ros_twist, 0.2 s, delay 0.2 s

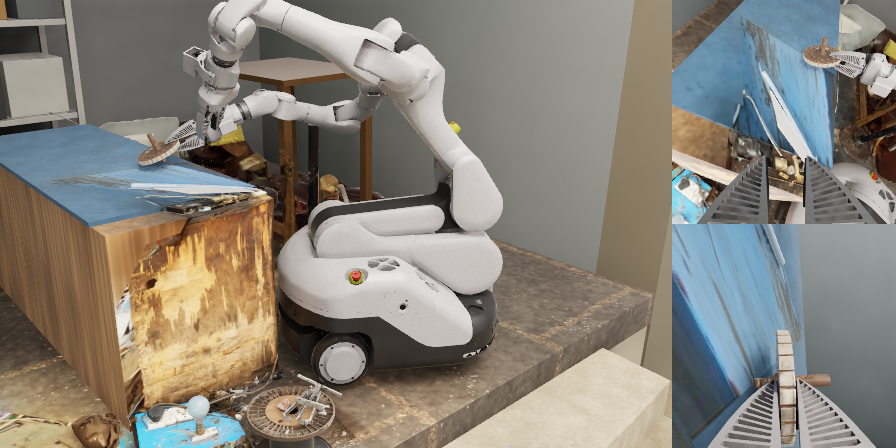R 651 -233 633, 91 24 -34, 33 9 94, 18. L 521 219 773, 20 -59 -78, -65 -68 35, 40. Base. Camera 470 1918 1133, -15 -93 -34, -99 16 0

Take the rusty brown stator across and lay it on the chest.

right_twist: {linear: {x: -0.001, y: -0.005, z: -0.021}, angular: {x: 0.00, y: 0.00, z: 0.00}}
right_gripper: {position: 0.000}
left_twist: {linear: {x: 0.000, y: 0.000, z: 0.000}, angular: {x: 0.00, y: 0.00, z: 0.00}}
left_gripper: {position: 0.042}
cmd_vel: {linear: {x: 0.000, y: 0.000}, angular: {z: 0.00}}
